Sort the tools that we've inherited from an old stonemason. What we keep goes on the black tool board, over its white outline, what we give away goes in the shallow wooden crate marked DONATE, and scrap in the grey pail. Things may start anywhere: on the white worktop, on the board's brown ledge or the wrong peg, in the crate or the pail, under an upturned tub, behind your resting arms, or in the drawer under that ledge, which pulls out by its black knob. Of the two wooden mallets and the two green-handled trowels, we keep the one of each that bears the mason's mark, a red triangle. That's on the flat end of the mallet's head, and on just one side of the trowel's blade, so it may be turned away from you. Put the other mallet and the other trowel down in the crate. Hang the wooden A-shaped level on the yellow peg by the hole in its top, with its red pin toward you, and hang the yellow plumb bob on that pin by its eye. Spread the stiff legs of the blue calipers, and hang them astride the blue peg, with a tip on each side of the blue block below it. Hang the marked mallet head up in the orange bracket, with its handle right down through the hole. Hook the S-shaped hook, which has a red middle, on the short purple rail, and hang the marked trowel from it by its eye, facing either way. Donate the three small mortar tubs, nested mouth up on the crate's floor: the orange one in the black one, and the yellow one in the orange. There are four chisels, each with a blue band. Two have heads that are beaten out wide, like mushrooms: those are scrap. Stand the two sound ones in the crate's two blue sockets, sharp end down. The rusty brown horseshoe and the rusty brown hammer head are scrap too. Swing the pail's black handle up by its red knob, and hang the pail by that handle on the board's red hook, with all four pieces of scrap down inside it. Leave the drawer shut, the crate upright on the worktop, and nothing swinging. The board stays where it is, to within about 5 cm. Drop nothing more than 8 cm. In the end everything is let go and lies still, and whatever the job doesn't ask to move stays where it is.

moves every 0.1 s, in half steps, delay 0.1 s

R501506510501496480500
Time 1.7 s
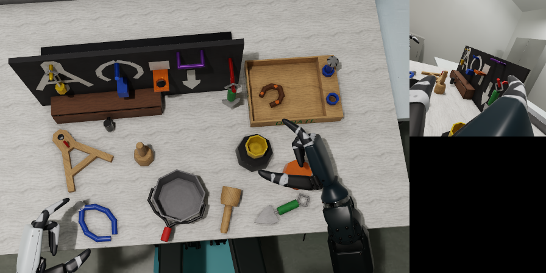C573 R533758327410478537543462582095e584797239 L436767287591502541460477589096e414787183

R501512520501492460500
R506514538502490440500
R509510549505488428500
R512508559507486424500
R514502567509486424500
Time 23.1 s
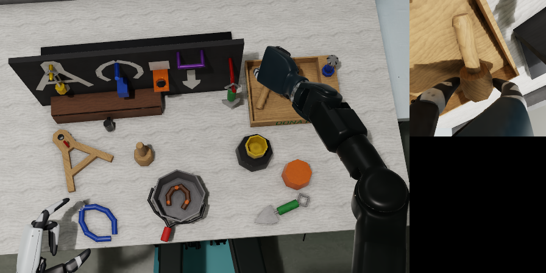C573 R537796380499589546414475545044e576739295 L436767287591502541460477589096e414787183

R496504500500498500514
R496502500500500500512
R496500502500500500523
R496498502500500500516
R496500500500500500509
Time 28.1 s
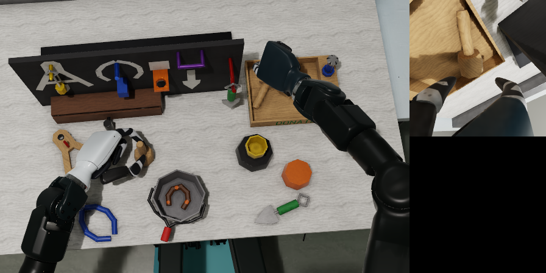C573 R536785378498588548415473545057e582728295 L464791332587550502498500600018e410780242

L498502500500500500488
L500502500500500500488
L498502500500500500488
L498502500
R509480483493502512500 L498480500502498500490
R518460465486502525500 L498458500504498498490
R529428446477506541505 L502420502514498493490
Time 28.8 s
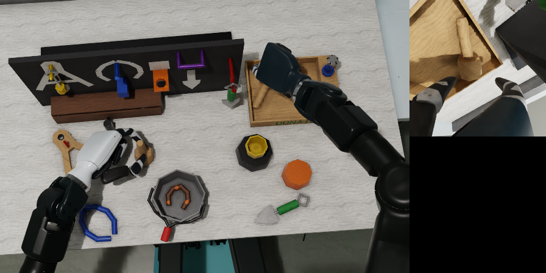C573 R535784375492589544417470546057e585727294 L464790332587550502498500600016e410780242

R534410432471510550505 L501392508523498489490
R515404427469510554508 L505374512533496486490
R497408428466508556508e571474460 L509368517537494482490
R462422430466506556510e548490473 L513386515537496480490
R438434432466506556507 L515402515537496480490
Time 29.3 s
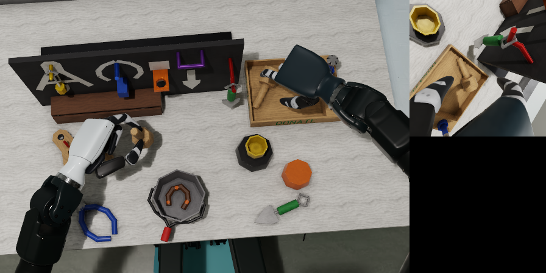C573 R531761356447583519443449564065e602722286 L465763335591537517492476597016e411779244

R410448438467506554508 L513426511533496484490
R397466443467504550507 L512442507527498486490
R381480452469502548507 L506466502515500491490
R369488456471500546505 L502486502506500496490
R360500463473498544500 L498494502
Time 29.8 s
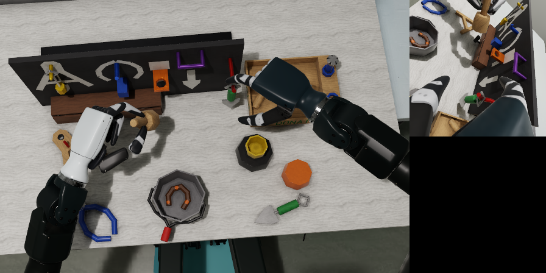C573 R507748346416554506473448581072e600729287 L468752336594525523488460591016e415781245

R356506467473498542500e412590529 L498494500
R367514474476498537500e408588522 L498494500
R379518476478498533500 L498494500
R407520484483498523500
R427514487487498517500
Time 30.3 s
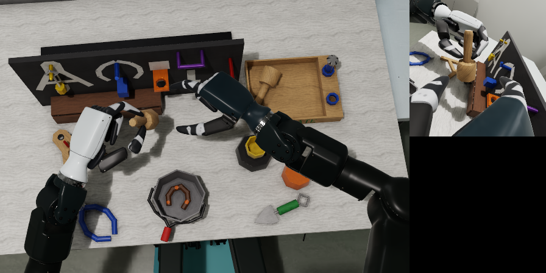C573 R482748342404529500486455588072e585742292 L467752336594525523488460591016e415781245

R456508491493498510500
R480504495496498506500
R494502498
hold
hold
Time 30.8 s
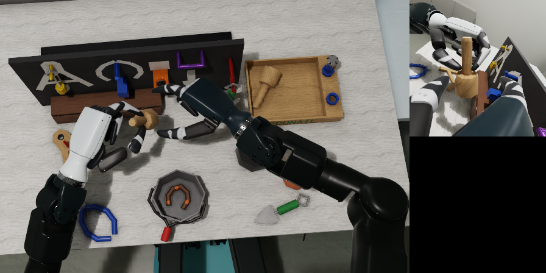C573 R475750341403523498489459591072e577747292 L467752336594524523488459591016e415781245

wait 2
R490516497496498498500
R478534497492496496500
R472538494492496498500
R470538492494496498500
R472534492
R474532494
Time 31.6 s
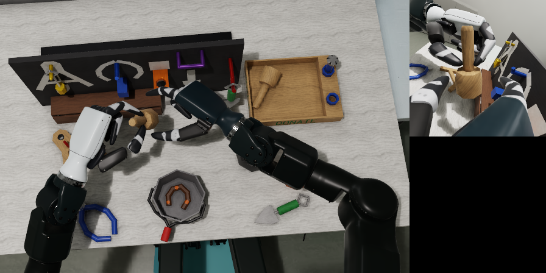C573 R471756342403524496487463592072e573749292 L467752336594524523488459591016e415781245

R481520491500498500486
R489510489500500500486
R495502490500500500474
R495502492500500498481
R498502496500500498460
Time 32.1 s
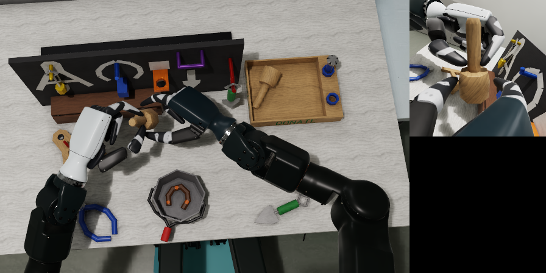C573 R468758339403524495486464592043e571751292 L467752336594524524488459590016e415781245

R498502498502500498460
R500502500502500498463
R500502500502500500463
R500502500500500500463
hold
L500502500498500500514
L498502500498500500512
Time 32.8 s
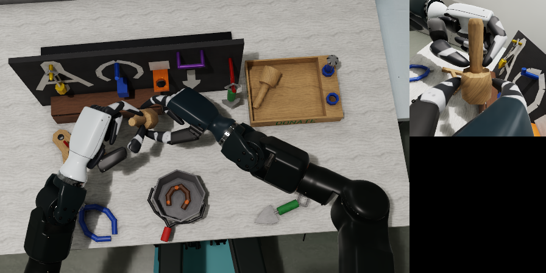C573 R468758339403524495487464592041e571751292 L467752336594524524488459590016e415781245

L498500500500500500520
L498500502500500500515
L498500502500500500509
hold
L490490497
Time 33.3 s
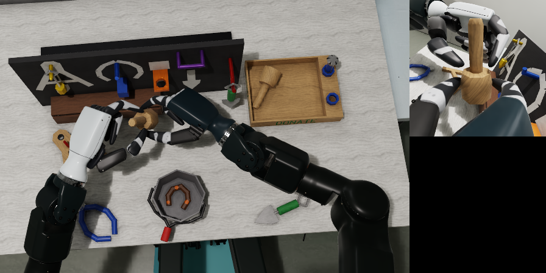C573 R468759339403524495486464592041e571751292 L467752336594524524488459590030e414781245

L482480497
L468462494
L460448492
L431448488504488506500
L405454482505480510500
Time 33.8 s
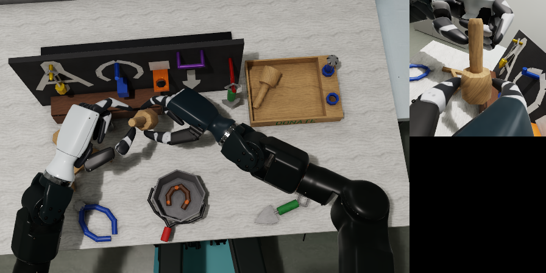C573 R468759339403524495486464592041e571751292 L461745335594524524487459590030e410778244

R502496494515492489490 L382478471509472513500
R503492488527484480490 L370502462509468515500
R507480488542478471490 L373530452507464514500
R510466493550476465490 L377542444507464516500
R512458499555476459490 L397546443505468514500
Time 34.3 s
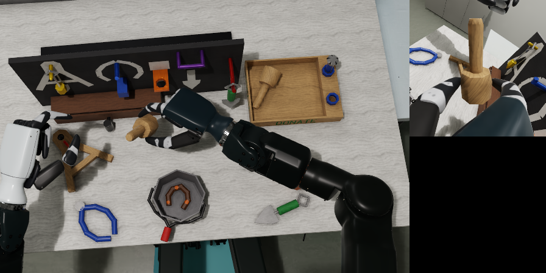C573 R468760335411544490465448578041e571742294 L431742326580531551469448580030e399776228

R512452503555476459490 L413544444503470512500
R510446507555478459490 L439530452503474510500
R509444511557482457490 L454520459503478510500
R507442514557484455490 L477510477502488504500
R505440514557486457490 L491508489
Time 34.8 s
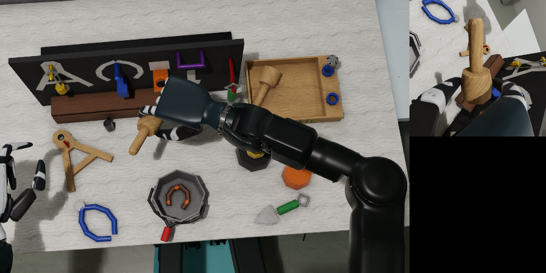C573 R471754336432574501435440547041e570724297 L417747317566535566460442571030e398778213

R503440516559490458490e476410497 L498504498
R503444518559492458490
R501448520559494460490
R499452522559498458490
R497456522559500460490
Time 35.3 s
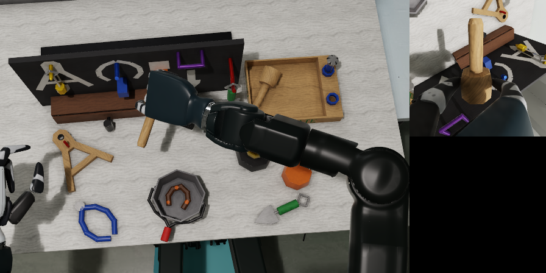C573 R474744342467585541410458514041e564704296 L416747316566535567459442570030e398779211

R493456524561502462490
R494464526560504464490
R492472526560506464490
R492482528562508468490
R490490529562510470490e442518500
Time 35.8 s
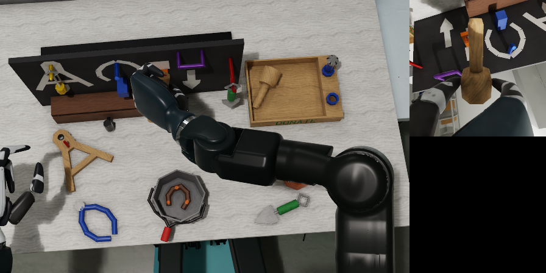C573 R475737352495557582401484505041e552695293 L416747316566535567459442570030e398779211

R490504529562512472490e441546506
R490520533558514478490
R492536532551514481490
R490536529549512483490
R489544517531508490490e469592508
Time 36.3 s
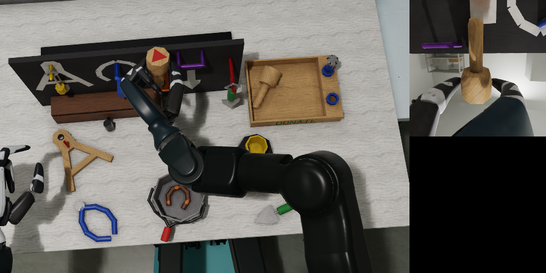C573 R476736361514506599401498514041e540704294 L416747316566535567459442570030e398779211

R490556507514504495490e491594511
R502550504
R510534505
R504508502
R502498502
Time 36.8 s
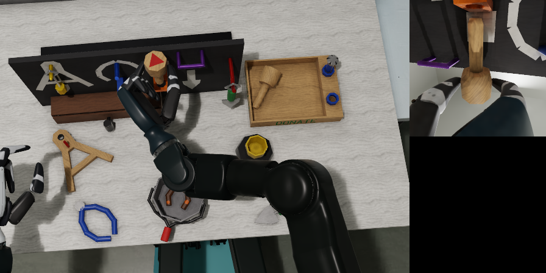C573 R474744362515500599401500515041e537716295 L416747316566535567459442570030e398779211

R502496502
R502496502
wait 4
R500506498
R500512498
R500514498
R500516498e516536505
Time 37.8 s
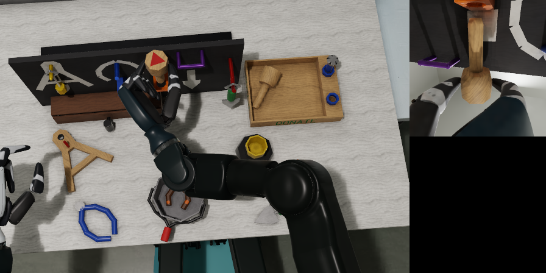C573 R475744362516499599401500516041e537718295 L416747316566535567459442570030e398779211

R498512498e520540507
R508524501
R512524505
R506514502
R502512502e510528503
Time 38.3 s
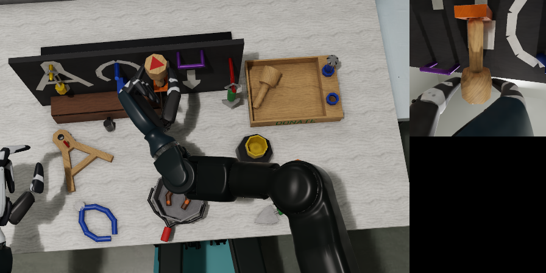C573 R474747362516499599401500516041e539724295 L416747316566535567459442570030e398779211

R500514500e512534501
R506532500
R504538502
R500524500
R500514500
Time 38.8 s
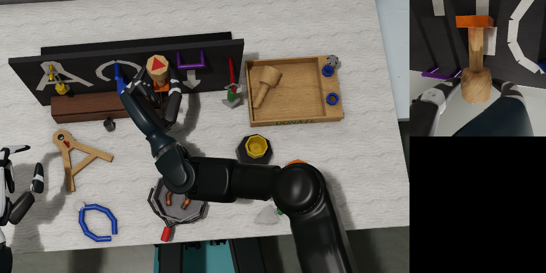C573 R475750362516499599401500516041e540728295 L416747316566535567459442570030e398779211

R500506498
R500506500
R500506500
R498506498
R500506498
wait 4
R500516500
R500530502
R500542502
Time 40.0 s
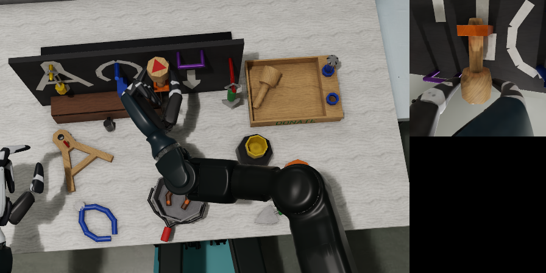C573 R475753362516499599401500516041e540731295 L416747316566535567459442570030e398779211

R500542502
R500540502e504550492
R500538502e505554490
R504532500494502504490
R502520498
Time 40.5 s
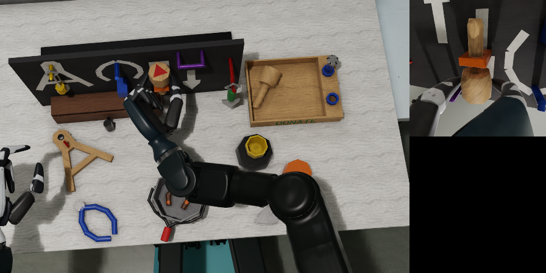C573 R475760363516499599401500516041e540738294 L416747316566535567459442570030e398779211

R498502500498500500514
R498500500500500500513
R496500500500500500524
R494496498500500500517
R496494500500500500510
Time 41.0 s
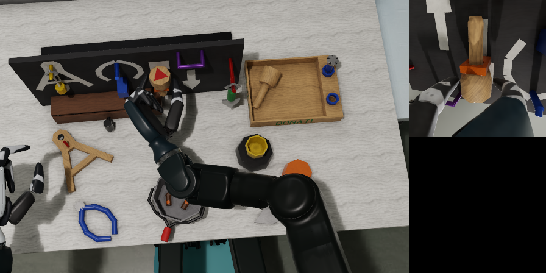C573 R475762363516500599401500516052e540740293 L416747316566535567459442570030e398779211

R496494500e502508498
R498496500e502510498
hold
hold
R498496502
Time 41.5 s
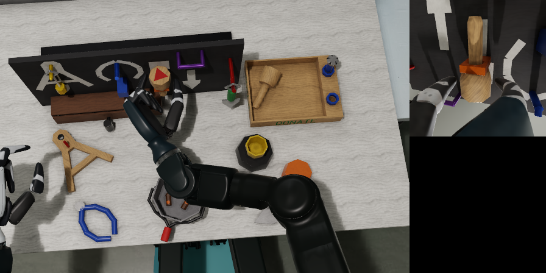C573 R474762363516501599401500516055e540741293 L416747316566535567459442570030e398779211

R498494502
R500496500
hold
R499488492 L502504506507502518500
R497480484 L503506514514506537500
R494464468 L502510524517510553500
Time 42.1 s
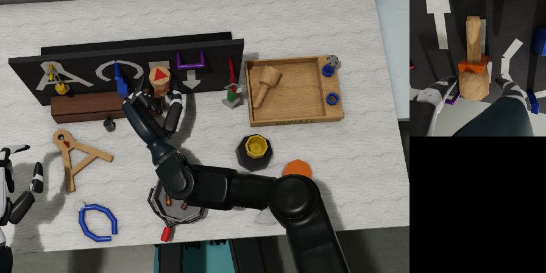C573 R473761361515501599401500515055e541741293 L417747316563537568464436568030e397778212

R497450460 L502508532520510563500
R525446451492496526500 L504504538522512567506e456442533
R555446449485492551500 L505502540522512566506e452434537
R601460458478492565500e634544504 L503504542520512569507
R628476466476494565500e655574488 L507506545520512567506
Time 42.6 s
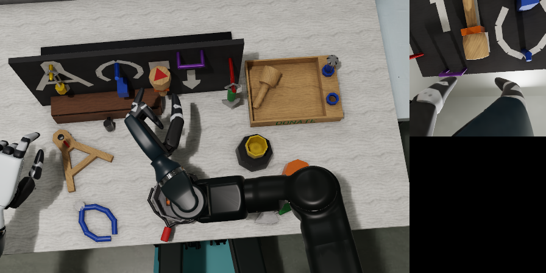C573 R476748349508509599403479510055e550738295 L418749324542554573512417555033e390768218

R650500471472494566500 L507502549522512566507
R656512472470494564500 L507502549522512566506e475434555
R662512476472494562500e661586428 L507502551522512566508e475426555
R662510476474496560500e654590407 L503504552524510570507
R666526478470498558500 L505506554524510568507
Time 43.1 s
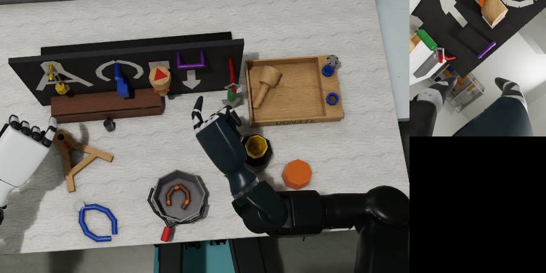C573 R509740340483528595434426510055e587755284 L420754336513556582569436534040e385755232

R662534476470496556500 L506508557524512566505
R666524478474496557500e615580357 L506512559524512564500e504448562
R664530476472498558500 L506516561524510564500e508452563
R660542476468498558500 L502522556522510564500
R658538476470496558500 L503520554520510557500
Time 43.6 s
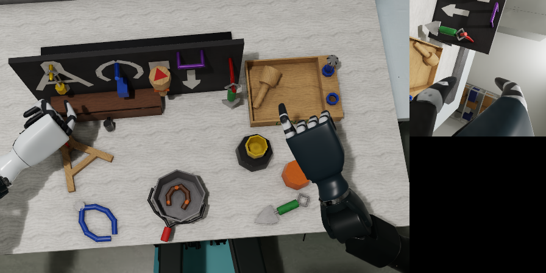C573 R539740334459531586474406522055e611769260 L421759347494541591595476518041e387747243

R656528478472496558500e557526363 L505518544515508543500
R652532479470496558500e536528374 L504514536512506533500
R626532480470496560500 L501506520507502518500
R607534483473496554500 L499500510
R577524485479498541500 L500496504
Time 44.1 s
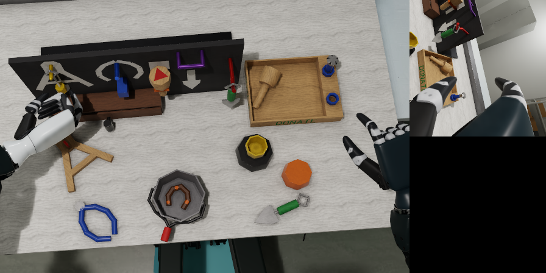C573 R570742329436519575523412542055e622773234 L422764355488529595599504511041e390745251

R559516490484500531500 L498496502
R529512492491498517500
R512508497496500506500 L496500502
R502504500
Re494506500
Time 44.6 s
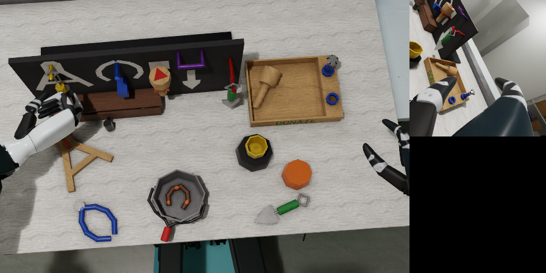C573 R580744327432513573538421549056e623774227 L422764355488529595599504512041e390745252

Re494506500
hold
hold
hold
L498510508
L495522516
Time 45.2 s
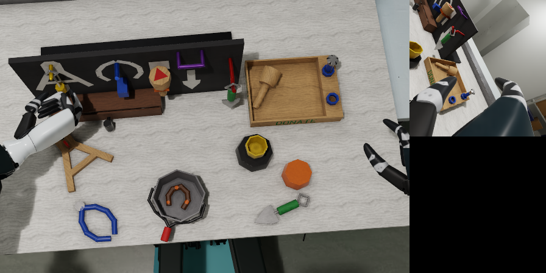C573 R580744327433513573538422550056e623775227 L422764355487529595599504512041e391745252

L499526518
L503524516
L503520516
L503522514
L503514510500502498490
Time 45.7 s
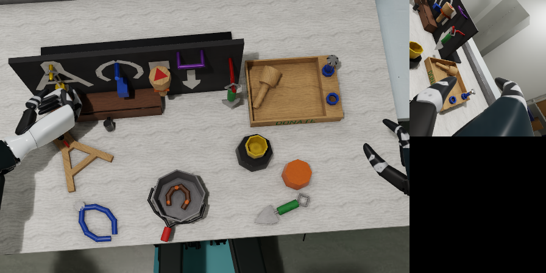C573 R580744327432513572538422550056e623775227 L420769360487529595599504513041e394747256

L504506504500502498490
L504500502500500500481
L504500500502500500486
L502500500502502500475
L502502500500502500481
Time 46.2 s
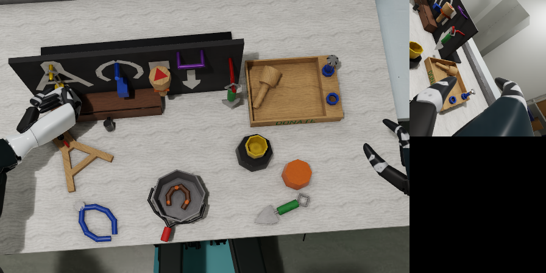C573 R580744327432513572538422550056e623775227 L420770360487528595599503512019e396748257

L502504500500500500485
L502502500500500500485
L502502500500500500485
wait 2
L500498494
L501494486
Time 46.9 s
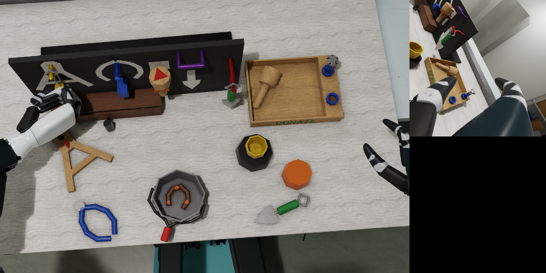C573 R580744327432513572538422550056e623775227 L420770361487528595599503512019e395748257

L499496480
L498498476
L498500468
L500500462
L507502446492494494490
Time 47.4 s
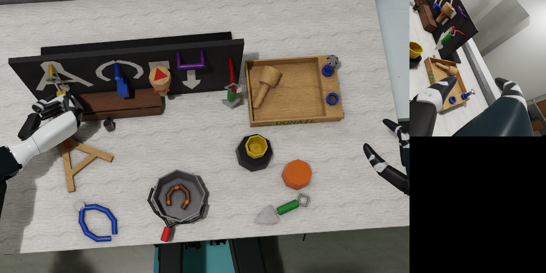C573 R580744327432513572538422550056e623775227 L422770354488528595599504511019e391748250

L512502437485488487490
L537508416471478476490
L556512405460470465490
L580512407456470461490
L585512421456470461490e497502488
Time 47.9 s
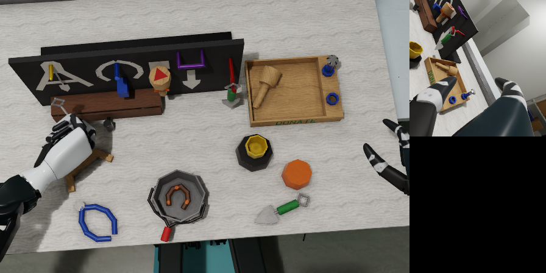C573 R580744327432513572538422550056e623775227 L430771339479553582594487532019e386749240

L592510444458470461490e513506521
L595510460460470463490
L599506480460468461490
L607506493461468457490e559526578
L604510511461468455490e567520582
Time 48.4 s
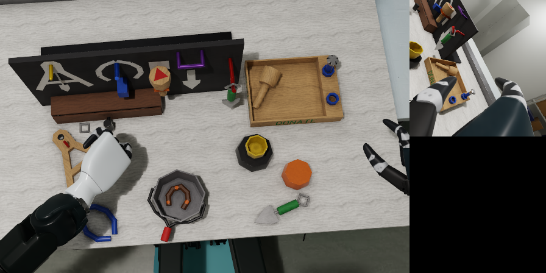C573 R580744327432513572538422550056e623775227 L453777328486589543567477570019e394756248

L599516520461468457490
L592528530459466457490
L588536534459466457490
L572540539460468459490
L562544540462470464490
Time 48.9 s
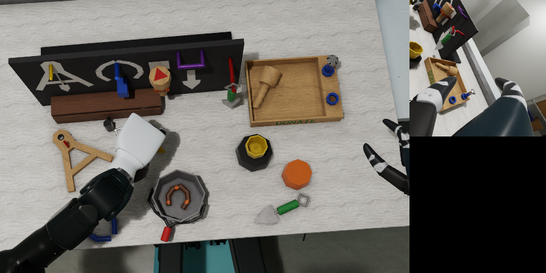C573 R580744327432513572538422550056e623775227 L472784333510599511539486591019e410763262

L540540535470474472490
L530532528475480478490
L515516515487490487490
L501504508496496496490
L498498504
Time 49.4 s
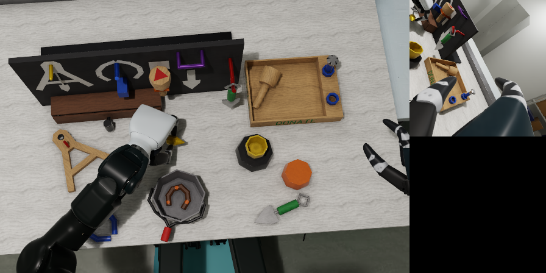C573 R580744327432513572538422550056e623775227 L479792338527596494523500597019e423767267

L496498502
L498498502
L498498502
hold
L498512502
L498524502498500500490
L498536500
L498542498
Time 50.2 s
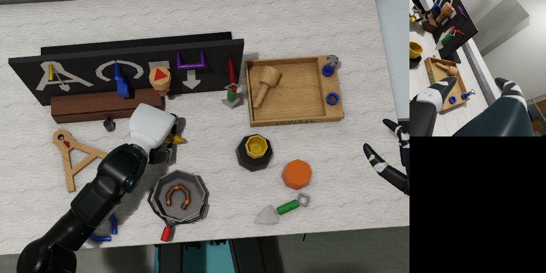C573 R580744327432513572538422550056e623775227 L479793340529596495522499598019e423768267

L498542496496500502490
L498542496494498502490
L500528496e512516493
L500514496e510512495
L502506496498502500514
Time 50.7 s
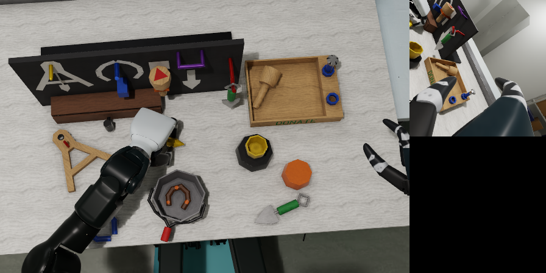C573 R580744327432513572538422550056e623775227 L479800339528596493522501598019e424771265

L498504498500500500512
L498502500500500500522
L496502500498500502516
L498500500498500502510
hold
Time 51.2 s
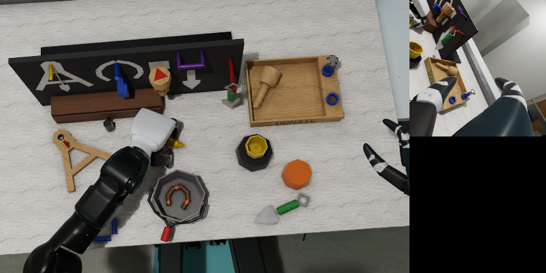C573 R580744327432513572538422550056e623775227 L479801339528596492522502598033e425771265

hold
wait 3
L498490500
L496478500
L494456502
L492438505
